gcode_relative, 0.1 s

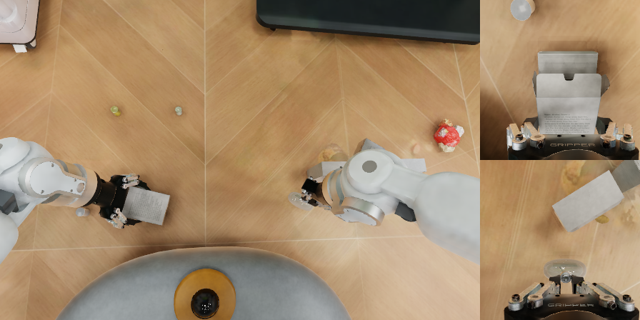R 359 -249 76, 0 0 -100, -54 -84 0, 14. L 363 142 39, -12 -41 -91, 97 -26 -2, 74. Camera 306 -3 776, 21 -12 -97, -5 -99 11

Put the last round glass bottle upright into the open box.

T1 G91 G1 X0.0 Y0.0 Z0.0 A0.0 B0.0 C0.0 S9.1
T2 G91 G1 X1.1 Y-3.6 Z6.6 A-0.6 B-2.3 C-3.3 S69.9
